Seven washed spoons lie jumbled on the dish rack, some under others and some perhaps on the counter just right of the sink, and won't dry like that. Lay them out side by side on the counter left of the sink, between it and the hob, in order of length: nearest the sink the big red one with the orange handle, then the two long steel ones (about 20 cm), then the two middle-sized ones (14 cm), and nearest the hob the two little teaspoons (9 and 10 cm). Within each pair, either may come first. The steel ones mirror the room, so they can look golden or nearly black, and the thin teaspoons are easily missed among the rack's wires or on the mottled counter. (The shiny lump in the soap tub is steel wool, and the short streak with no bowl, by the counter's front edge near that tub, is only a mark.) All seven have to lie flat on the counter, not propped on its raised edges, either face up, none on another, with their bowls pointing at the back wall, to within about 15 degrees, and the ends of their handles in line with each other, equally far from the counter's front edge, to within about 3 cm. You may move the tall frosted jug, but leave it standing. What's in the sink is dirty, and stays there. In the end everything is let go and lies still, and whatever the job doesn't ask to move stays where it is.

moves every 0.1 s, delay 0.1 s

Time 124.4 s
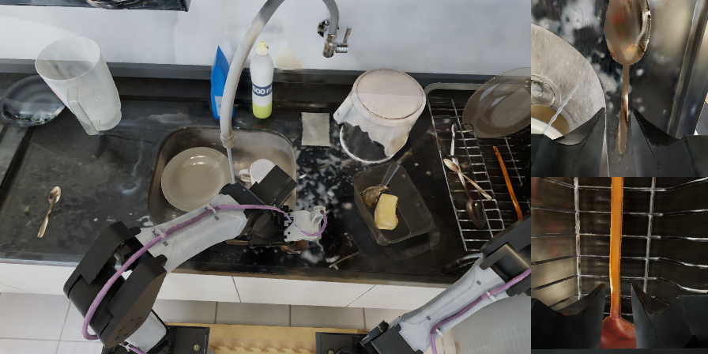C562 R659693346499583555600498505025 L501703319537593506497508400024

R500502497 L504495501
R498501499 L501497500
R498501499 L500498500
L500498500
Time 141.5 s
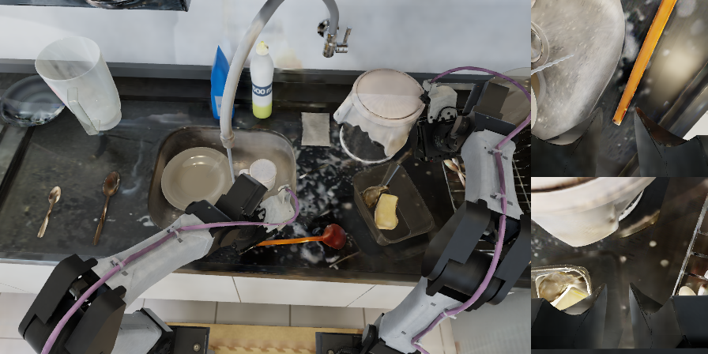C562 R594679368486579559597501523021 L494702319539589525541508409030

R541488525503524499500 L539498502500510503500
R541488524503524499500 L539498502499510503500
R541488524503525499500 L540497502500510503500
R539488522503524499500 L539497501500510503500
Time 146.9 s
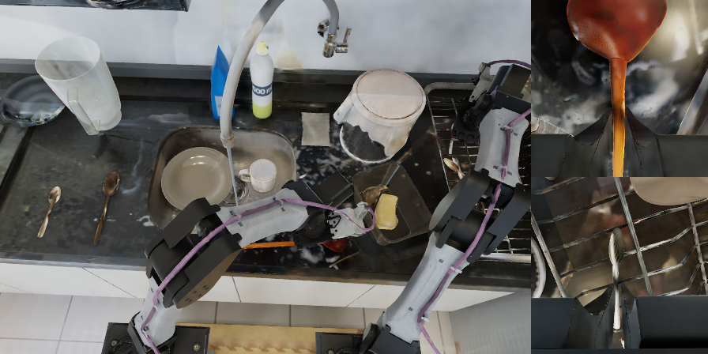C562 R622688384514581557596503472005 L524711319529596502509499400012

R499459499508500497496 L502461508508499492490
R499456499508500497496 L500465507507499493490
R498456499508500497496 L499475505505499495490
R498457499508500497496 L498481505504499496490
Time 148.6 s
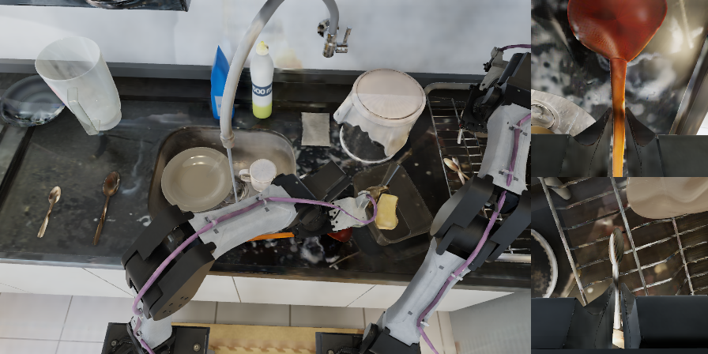C562 R622676384517576563596501473005 L524700321538592508510505401012

R500505500
R500504500
R500504500
R500503500
R500503500
R500503500
R492502494 L489502498500496501490
R483502487 L477502495500493501490
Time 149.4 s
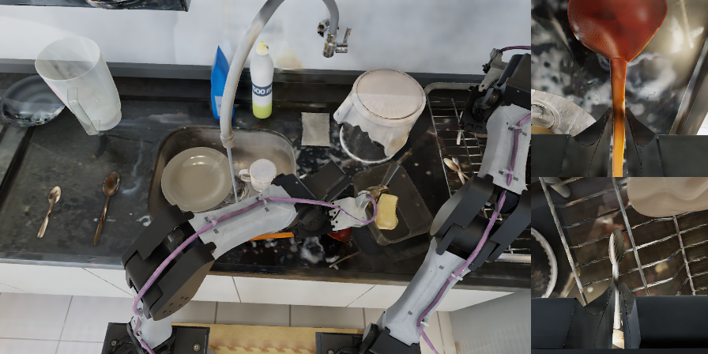C562 R622678384517576563596502472005 L524701321537592509511505401012

R473496480500501501496 L465500493501489501490
R469481479504501500496 L463494494502486500490
R465472481506501499496 L463493494502485500490
R463475481505501499496 L462495494502484500490
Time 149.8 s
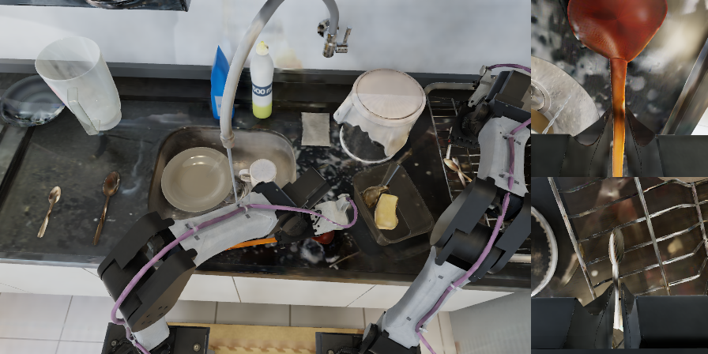C562 R614681376515578561596505471005 L511702319534593513521506402012

R463482480503502499496 L461498494501484500490
R465488479502502499496 L461498494501484500490
R466489479502502499496 L461498494501484500490
R467488479503503499496 L462498494501484501490
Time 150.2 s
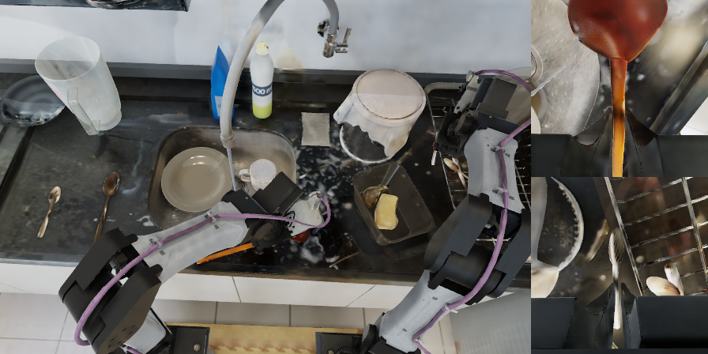C562 R602680369513577562596507471005 L497702317530593519535508407012

R467486479503503499496 L462498495501484501490
R467487479503503499496 L461499495501485501490
R468488480503503499496 L460500495500485501490
R468490480503503499496 L459500496500484501490
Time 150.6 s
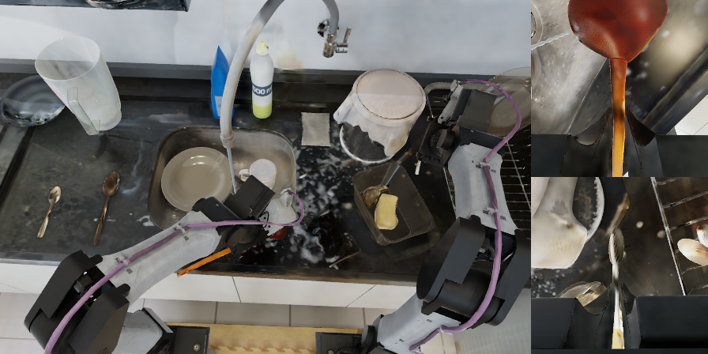C562 R591678362513576563595509471005 L484702316527593525549509413012

R468491480503503499496 L459501497499484501490
R468491480503503499496 L459501497499484502490
R468492481504503499496 L459501499498485502490
R468492482504503499496 L460501501498485501490
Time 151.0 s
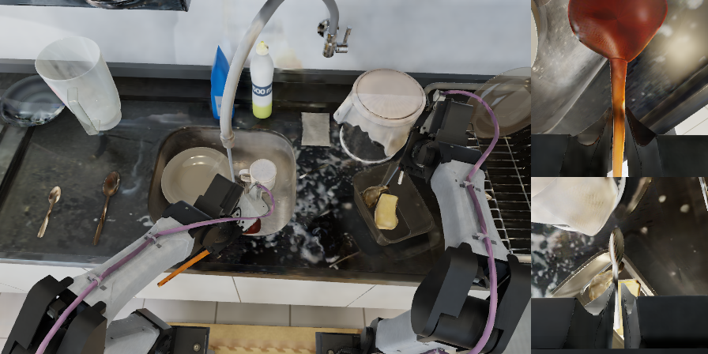C562 R579678356512576564595510471005 L470702316521593529564510423012

R468494481503503499496 L460501504498486501490
R468495481503504499496 L461501506498487501490
R469496482503504499496 L462500509498487500490
R470496482503504499496 L464500511498488499490
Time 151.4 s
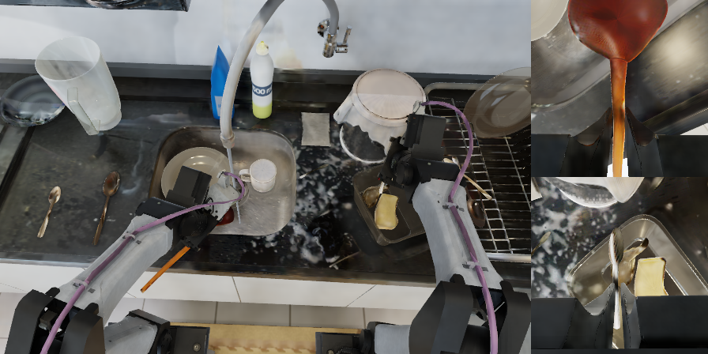C562 R567678349511575565595512471005 L456702320513594532577511437012

R471497483504505499496 L468499515498489498490
R470498483504505499496 L471498519498490497490
R471500483503505499496 L473495526500490496490
R472501483503505499496 L474492530501489496490
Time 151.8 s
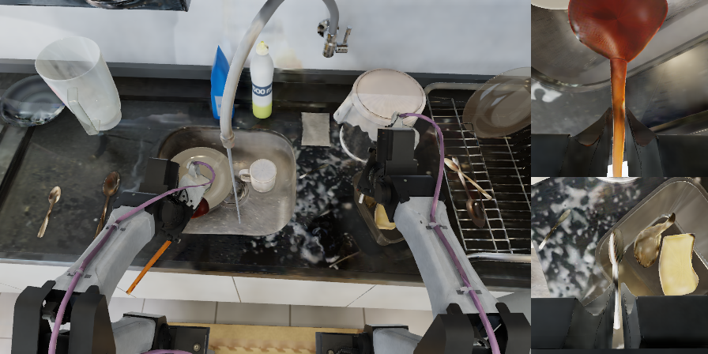C562 R555680344510574566595513471005 L443703324508594532586510451012

R473503483503505500496 L474492532502489496490
R473505483503505500496 L474492533503489496490
R473506484503506500496 L474492534503489496490
R473507485504506500496 L474492535503489495490
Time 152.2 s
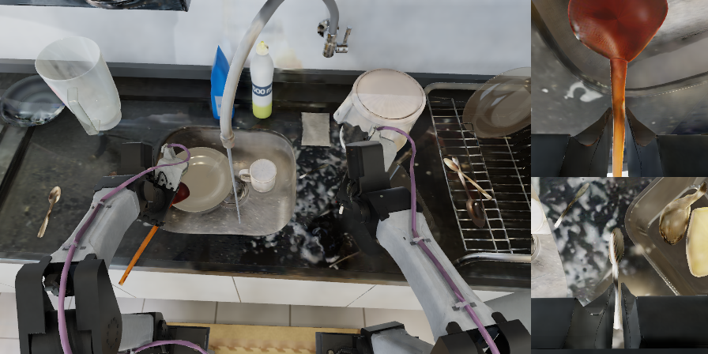C562 R544683338509575566595515471005 L433702332504594534593509464012

R474508486504506500496 L474492536504488495490
R475508486504506500496 L474492536504487495490
R475509487504506500496 L475492536504487495490
R476511487504506500496 L475493536504486495490
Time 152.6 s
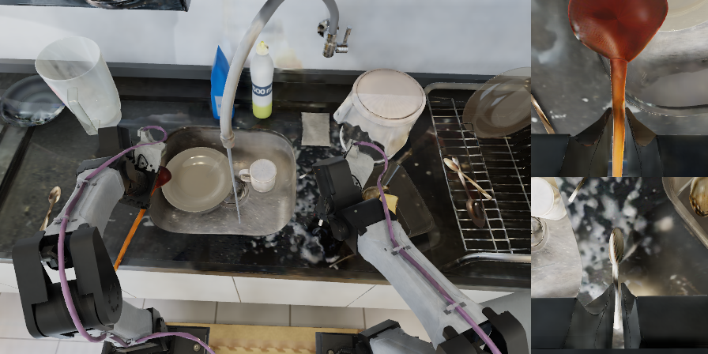C562 R533688333508574567594517471005 L423700342501593536597508477012

R476515487502506500496 L475493536504485495490
R478519488501506499496 L474494536503485495490
R480524488500505497496 L474497536503485496490
R484525489499505496496 L474500532502485496490
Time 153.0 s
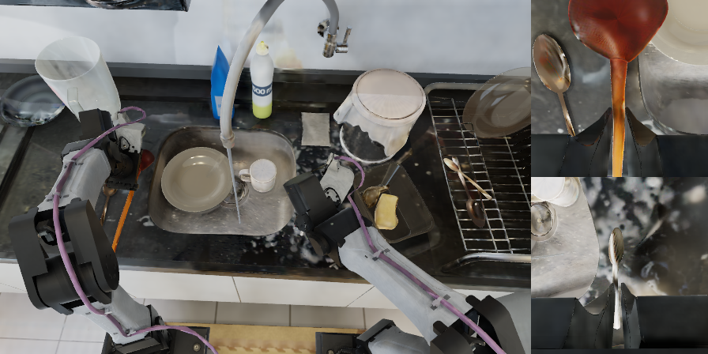C562 R525693329507575566594518470005 L415699351498592539599507490012

R492517493500505496496 L483502522500489496490
R499516496499504495496 L489510515498491496490
R502516498499503494496 L494516510496493496490
R503519497498502492496 L495520508495494496490
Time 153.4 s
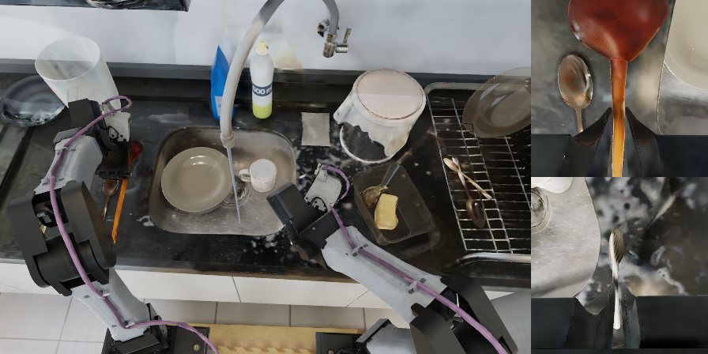C562 R521700327510578562593515466005 L409701357496592538600504500012

R503514497499501493496 L495515507496495497490
R503510498500501493496 L496511506497496498490
R503508499500501494496 L498509505497497498490
R504508500500501494496 L498510504497497498490
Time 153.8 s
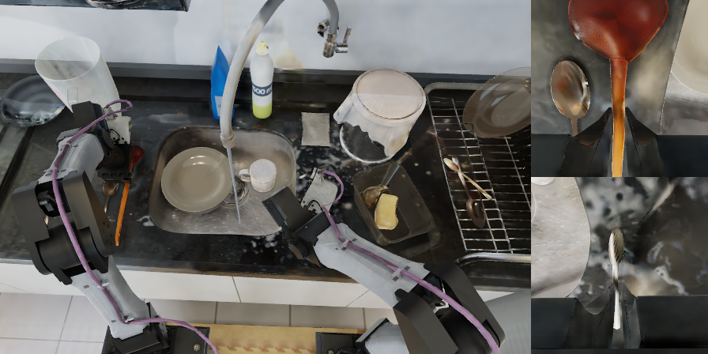C562 R521705325513580559593511465005 L409706358497594535600502502012

R504507500500500494496 L499511503497498498490
R503505500501500494496 L499508504497498498490
R503505500501500494496 L499508504497498498490
R503506500500500494496 L499509504498498499490
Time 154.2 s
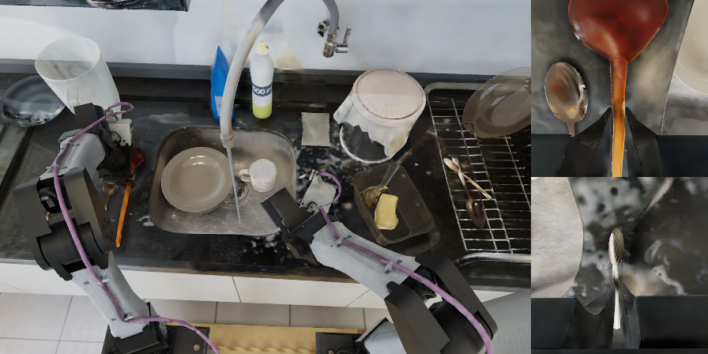C562 R522707325515581557593508465005 L409708357498595532600501503012

R503505500501500494496 L499509504498498499490
R503503501501500495496 L499507504498498499490
R502500502502500496496 L499506504
R502499502502500496520 L499505504499498499520
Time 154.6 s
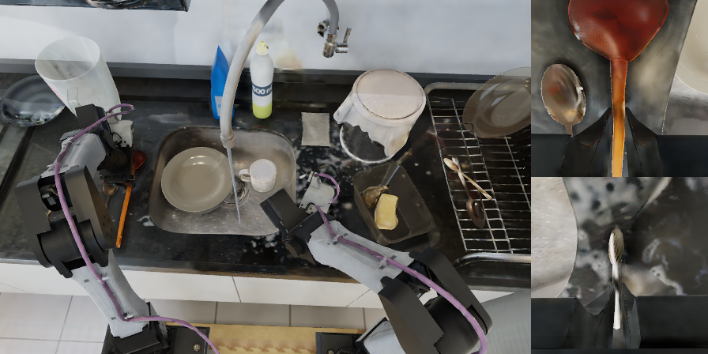C562 R522709324516582556593505465005 L409710357499595531600501503012

R502499502502500496520 L499503505499498499520
R502499502502500496516 L499504505499498499516
R501499502502500497500 L499503503
R501498502502500498500 L500502501
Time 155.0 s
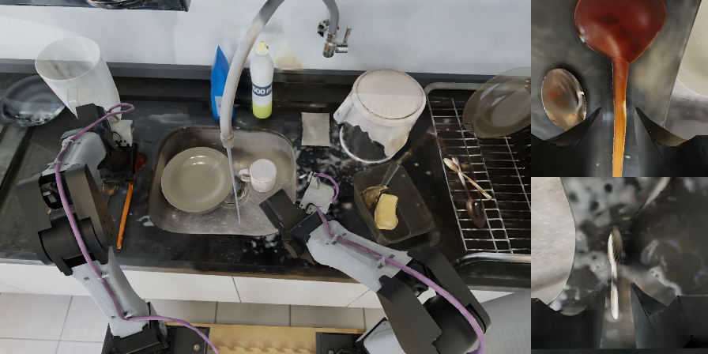C562 R522709324518581556593504465024 L409711358499595530600500504030

R500498502
hold
hold
hold
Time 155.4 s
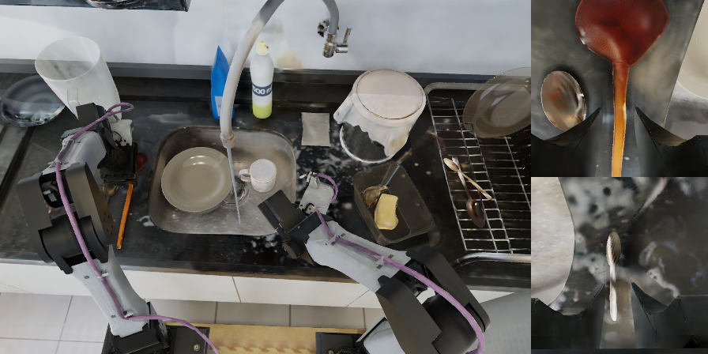C562 R523709325519580557593503465024 L409710358499595530600500505030

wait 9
R498496501501500501500 L499496501501500501500
R497493502502500502500 L499492502502500501500
R497487503504500504500 L499484503504500502500
R496482504505500505500 L498477505507500502500
R495473506508500507500 L502465502510501504491
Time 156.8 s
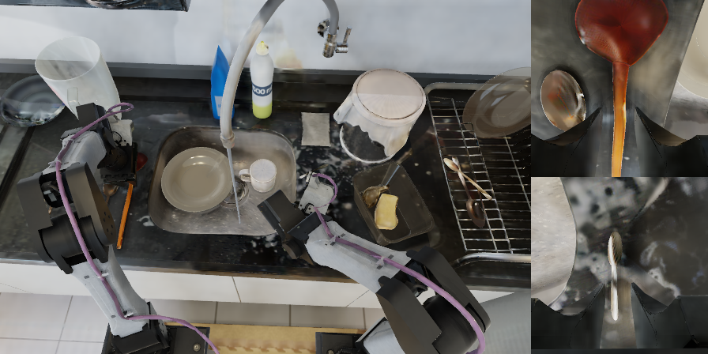C562 R522707325518579558594504465024 L409710358499595530600500505030

R495468507509500509500 L506453500512501505491
R504462508508497508500 L517459489511502504495
R513459509507495508500 L526474478507503502500
R513470506504494505500 L525491479502503500500
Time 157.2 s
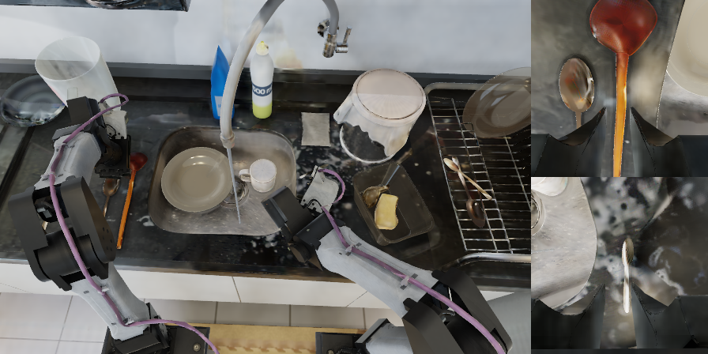C562 R522697328511574566593516467024 L410699356495592540600503504022

R521477505500491501500 L528498477501504500500
R527482503496488499500 L530500474501504500500
R534479505495486498500 L536498469501504500500
R531475506496483499500 L536496471502504500500
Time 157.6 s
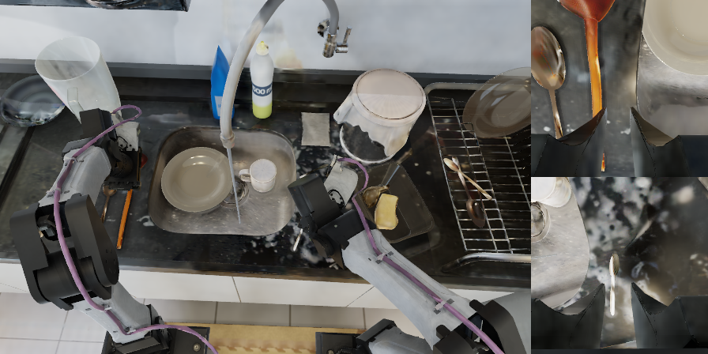C562 R532691329508576565594515470024 L419700348498593538600502499022

R529476507496481499500 L536498471502504500500
R529478506496480499500 L535500470501504500500
R529479506497480499500 L536501469500503500500
R528479506498480499500 L535502469500503500500
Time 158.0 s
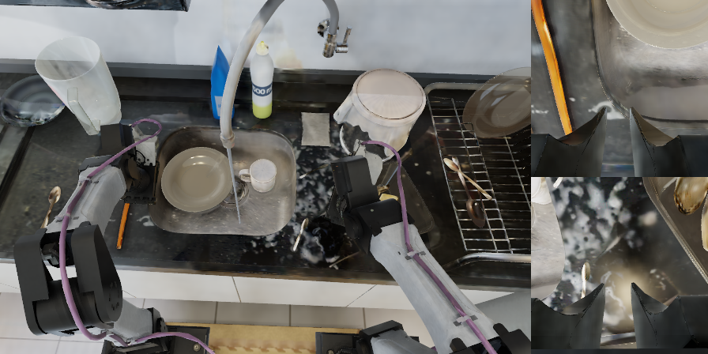C562 R544685332503580560597512480024 L430701339501593537600502494022

R528480506499480499500 L535502469500503500500
R528481507499480499500 L535503468500503500500
R528485507498480499500 L535504468500503499500
R528489508498480499500 L535504468499502499500
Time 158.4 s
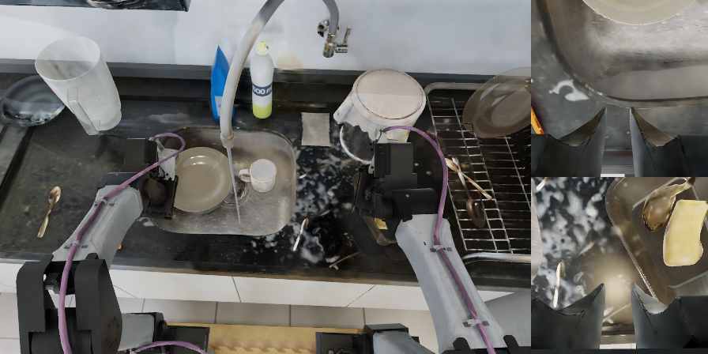C562 R555680333498581558599509490024 L440701331503593537599502489022

R528491508498480499500 L536505469499502499500
R528492508499481499500 L536505470499502500500
R529492509500481500500 L537504472499502500500
R529493509500481500500 L536504474499501500500
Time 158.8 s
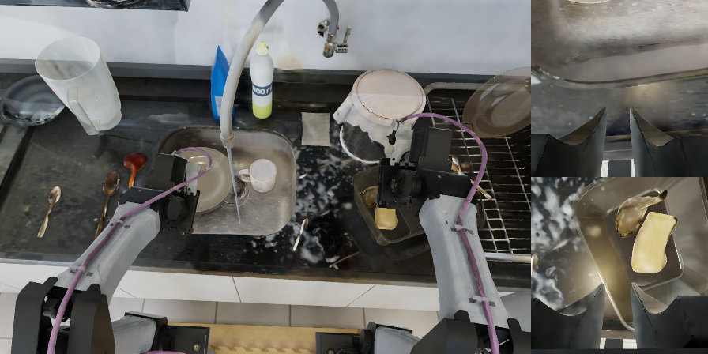C562 R568678336492585553600506504024 L454702322506594535598501481022

R530494510500482500500 L537504477499501499500
R529494510501482499500 L536504478499500499500
R530495510501482499500 L537503482499500499500
R530495510502483499500 L537503486499500500500
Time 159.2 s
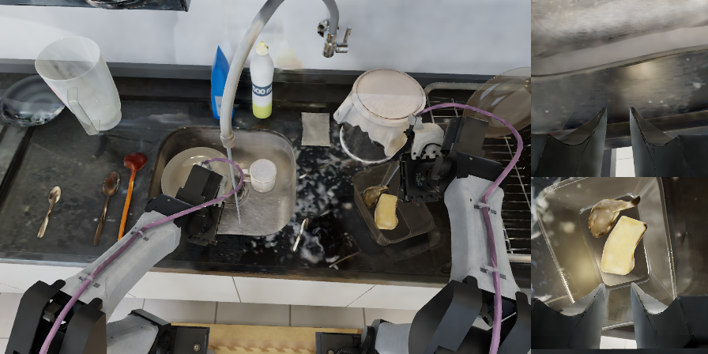C562 R578677338488587549599505515024 L466702317508594533597500476022

R531496510502483499500 L538502493498501500500
R531496510502483500500 L540499501499501500500
R532496511502483500500 L542497506500501499500
R532497511503484499500 L542497507500501499500
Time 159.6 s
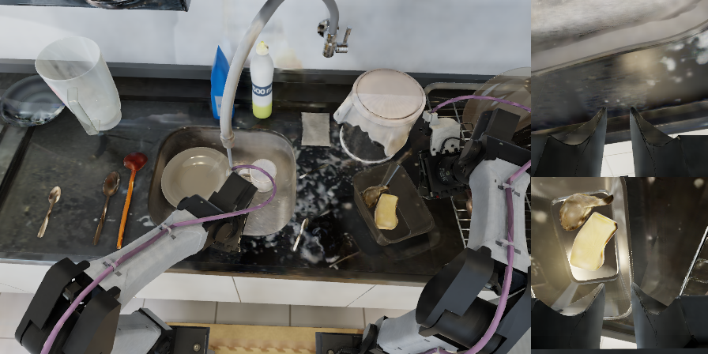C562 R591677340484588544596504529024 L481703315509595530596500471022

R532498511503484499500 L541497507500502499500
R532498510503485499500 L541497508500502499500
R533498511503485499500 L541497509500503499500
R533499510503485499500 L540497510500503499500
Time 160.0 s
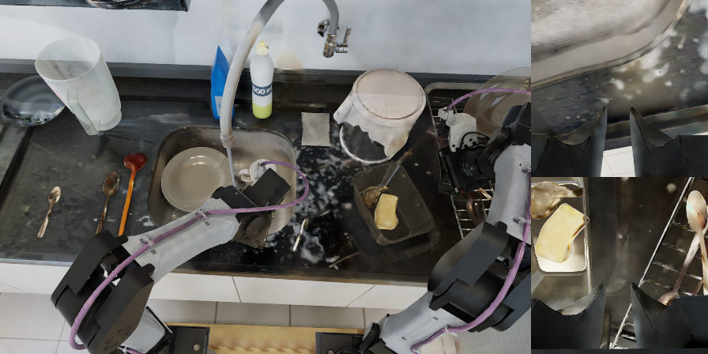C562 R603677342481590540592501540024 L495702317511595528595498467022

R533499511503485499500 L540497510500503499500
R534500510503485499500 L541497510499504499500
R522500507504489500500 L528498506
R520500506504490501500 L525498505500503499500
